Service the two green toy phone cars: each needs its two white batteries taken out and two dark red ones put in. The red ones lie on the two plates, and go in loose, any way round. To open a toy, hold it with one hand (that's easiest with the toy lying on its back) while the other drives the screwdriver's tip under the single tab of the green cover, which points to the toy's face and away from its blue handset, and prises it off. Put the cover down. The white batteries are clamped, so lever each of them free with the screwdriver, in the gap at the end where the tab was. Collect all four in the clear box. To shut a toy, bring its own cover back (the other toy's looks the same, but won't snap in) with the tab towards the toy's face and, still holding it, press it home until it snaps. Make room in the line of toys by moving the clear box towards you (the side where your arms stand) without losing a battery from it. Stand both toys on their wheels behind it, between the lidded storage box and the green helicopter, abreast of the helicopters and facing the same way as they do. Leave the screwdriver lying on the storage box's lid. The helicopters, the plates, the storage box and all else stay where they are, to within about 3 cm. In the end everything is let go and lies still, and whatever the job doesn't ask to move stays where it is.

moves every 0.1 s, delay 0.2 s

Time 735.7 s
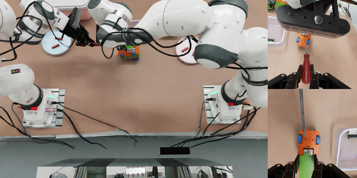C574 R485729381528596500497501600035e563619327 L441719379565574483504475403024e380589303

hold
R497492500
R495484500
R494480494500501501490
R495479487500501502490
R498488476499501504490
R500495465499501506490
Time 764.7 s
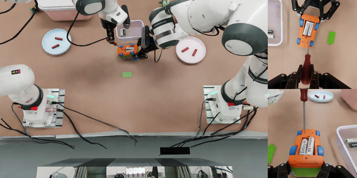C574 R495745381426567504504500600061e580604330 L466714381494599486517487402024e374595341

R505507497
R505507497
R505507497 L501500504501499501490
R505507497 L503500508502499503490
R505507497 L505502509502498503490
R505507497 L508504507501499502490
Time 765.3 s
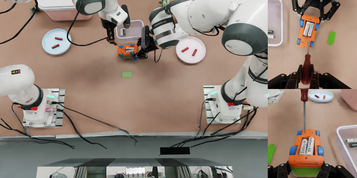C574 R495745381426567504504500600061e580604330 L466714382494599487518488402024e374595341

R505507497 L509506503
R505507497 L508508500
R505507497 L507508499
R505507497 L507507498
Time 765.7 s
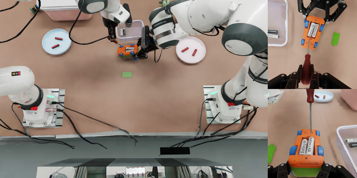C574 R495745381426567504504500600061e580604330 L467715384492599489519491402024e375597344

R505507497 L507506498
R505507497 L507506499
R505507497 L507507499
R505507497 L507507499
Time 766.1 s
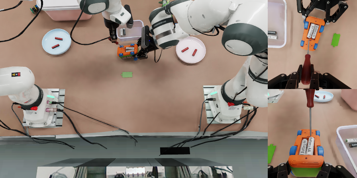C574 R495745381426567504504500600061e580604330 L468717384492599488519490402024e375598347

R505507497 L507508499
R505507497 L507508499
R505507497 L507509499
R505507497 L507509499
